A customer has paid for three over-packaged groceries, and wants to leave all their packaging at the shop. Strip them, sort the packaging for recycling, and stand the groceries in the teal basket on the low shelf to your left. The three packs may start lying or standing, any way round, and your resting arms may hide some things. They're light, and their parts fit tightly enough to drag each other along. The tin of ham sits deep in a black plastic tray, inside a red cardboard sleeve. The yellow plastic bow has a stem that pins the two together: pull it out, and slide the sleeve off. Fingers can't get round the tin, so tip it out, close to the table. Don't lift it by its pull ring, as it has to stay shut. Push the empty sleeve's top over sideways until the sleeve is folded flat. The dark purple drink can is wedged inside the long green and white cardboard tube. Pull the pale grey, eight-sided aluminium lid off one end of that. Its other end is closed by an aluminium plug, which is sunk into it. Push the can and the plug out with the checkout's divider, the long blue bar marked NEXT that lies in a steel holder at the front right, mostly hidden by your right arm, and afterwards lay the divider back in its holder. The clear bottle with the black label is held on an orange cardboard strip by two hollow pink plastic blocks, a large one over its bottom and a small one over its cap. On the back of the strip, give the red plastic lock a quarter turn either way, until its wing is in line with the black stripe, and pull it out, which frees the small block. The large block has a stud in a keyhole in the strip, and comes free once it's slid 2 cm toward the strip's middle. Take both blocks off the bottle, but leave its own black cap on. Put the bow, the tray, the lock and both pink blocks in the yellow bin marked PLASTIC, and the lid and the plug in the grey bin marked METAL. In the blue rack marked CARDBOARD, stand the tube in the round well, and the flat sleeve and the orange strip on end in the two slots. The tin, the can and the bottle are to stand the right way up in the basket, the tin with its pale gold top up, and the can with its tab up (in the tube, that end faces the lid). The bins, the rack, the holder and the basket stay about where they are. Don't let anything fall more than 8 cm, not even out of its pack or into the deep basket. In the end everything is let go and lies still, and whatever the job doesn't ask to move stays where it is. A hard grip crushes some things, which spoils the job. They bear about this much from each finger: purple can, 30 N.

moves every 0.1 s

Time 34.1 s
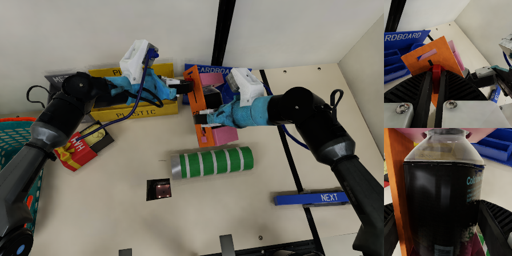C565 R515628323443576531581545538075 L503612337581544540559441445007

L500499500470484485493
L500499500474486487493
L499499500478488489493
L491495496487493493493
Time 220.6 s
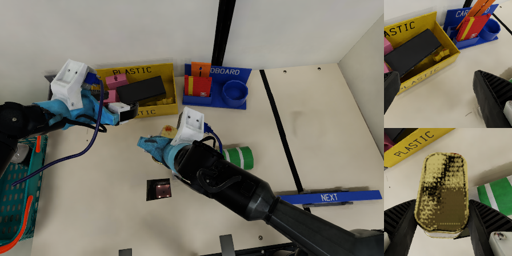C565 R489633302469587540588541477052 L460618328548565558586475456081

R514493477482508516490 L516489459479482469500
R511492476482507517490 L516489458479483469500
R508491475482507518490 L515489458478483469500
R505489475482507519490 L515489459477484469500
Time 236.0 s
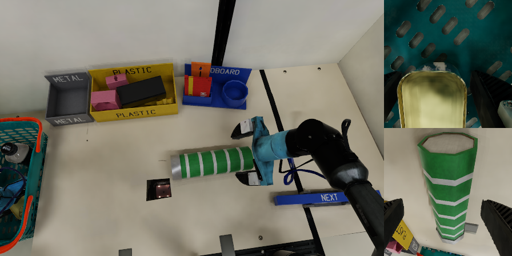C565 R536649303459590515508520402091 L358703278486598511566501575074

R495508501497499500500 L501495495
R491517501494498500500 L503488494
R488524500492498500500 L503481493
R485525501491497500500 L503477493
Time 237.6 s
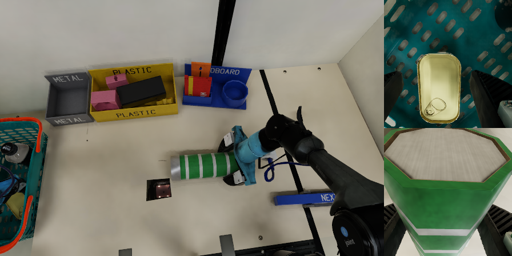C565 R529667300460591492514498401070 L359691277486598511566501575074

R496488508505502501490 L502499496
R496479508507503501490 L501499497
R496480508507502501490 L500498497
R496478508507502501490 L501498497
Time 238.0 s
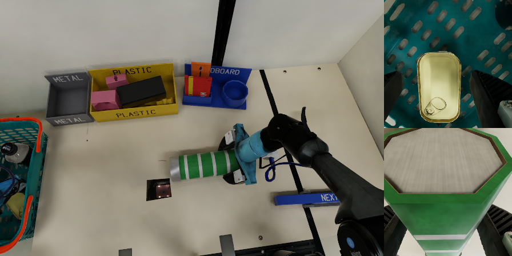C565 R529663301459591497512502401069 L360691277486598511566501575074

R497478507507502501490 L500498497
R497477506507502501490 L501499497
R496478505506502502490 L501499497
R496482504505501502490 L501499497
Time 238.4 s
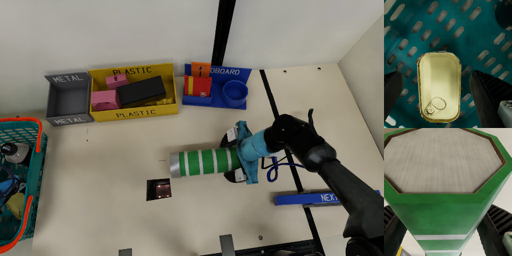C565 R529659302460591502510507401069 L360691277486598511566501575074

R496483504504501501490 L501499497
R496484504504501501490 L501499497
R496483505504501501490 L500499498
R495482506505501502490
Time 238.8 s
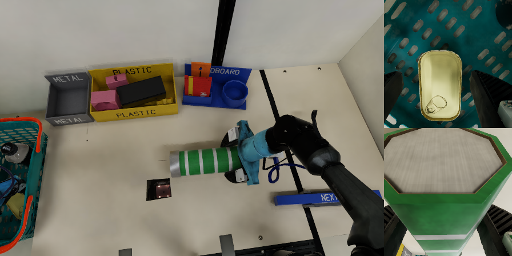C565 R530657302460592504509508401069 L360690276486598510566501575074

R495483506505501502490
R495486506505500502490
R495488506504500502490
R495490506503500501490
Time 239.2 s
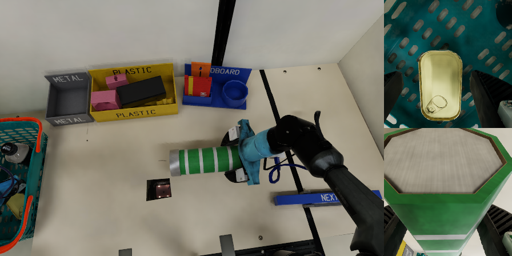C565 R529655302460591505508509401069 L360690276486598510566501575074

R495490506503500501490
R495490506503500502490
R496490506504500502490
R496490506504500502490
R495490506503500502490
R495491506503500502490
R495491506503500502490
R495491506503500502490
R495491506503500502490
R495491506503500502490
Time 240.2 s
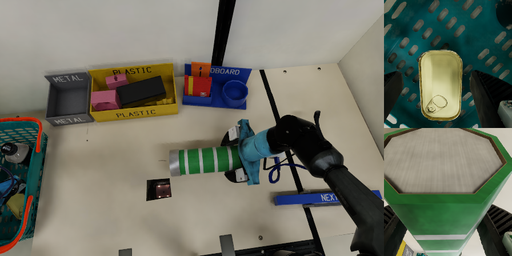C565 R529655302460591505508509401069 L360690276486598510566501575074

R495491505503500502490
R496493504
R497496502
R498497501
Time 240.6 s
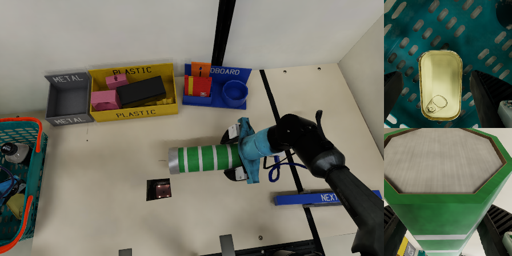C565 R529653303459591507508511401069 L360690276486598510566501575074

R498497502
R498497502
R498498502
R498498501
R499498501
R499498501
R498498501
R498498501
R497496504502500501490 L499487510501505502500
R496495506503500502490 L498475521502511504500
R496493510505501503490 L497455537505518508500
R496492514506501503490 L497441550507524512500
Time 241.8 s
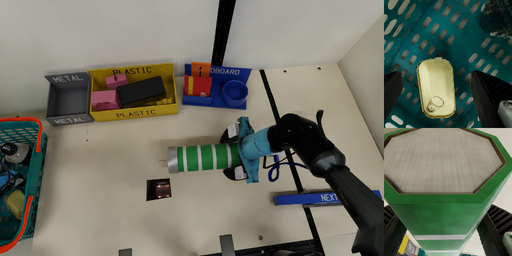C565 R528653303458590507508512401069 L359681283483597515575503566074

R496491516507502503490 L502433556509526514500
R497491518508502503490 L506431557509526514500
R498491520509503504490 L514433557509527514500
R499490521509503504490 L520435556509527514500
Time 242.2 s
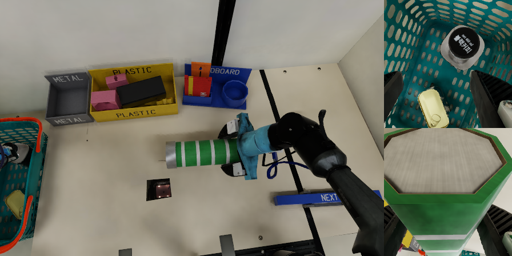C565 R527651307455588513507518402069 L360659302475591532590510542074

R500489521509504503490 L531440557509529513507
R501489521509504503490 L539444558509530512507
R501489522509504503490 L549451556507531511506
R502488523510504503490 L557456554506532511500
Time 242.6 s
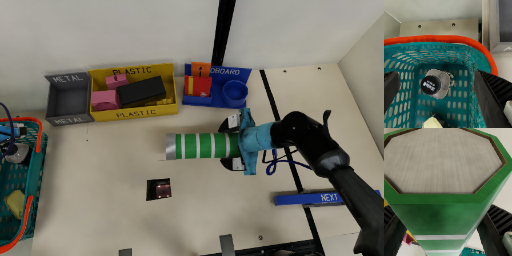C565 R526649311453586519504524403069 L373642320477585548597520510082

R502487524510504503490 L565463549505533510500
R503487524510505503490 L570467545505533509500
R503486524510505503490 L576471537504534509500
R504486523510505503490 L579473532503534509500
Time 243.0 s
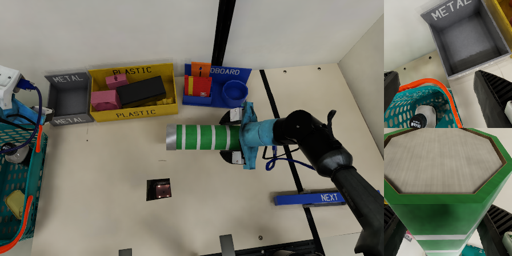C565 R527647316451583526500530405069 L393633333488581558593529478082

R505486523510505502490 L583477525502534509506
R505486523510505502490 L584478520502534509506
R506485523509505502490 L585481514503535509506
R507485523509505502490 L586483509503535509500
